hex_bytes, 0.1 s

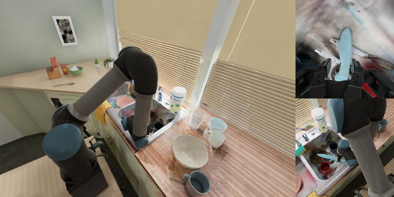R 8 806 616, 3 98 20, -99 0 15, 42. Camera 874, 2 59 80, 100 -4 0

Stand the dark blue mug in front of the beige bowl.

74D74B7797FE8957929FC
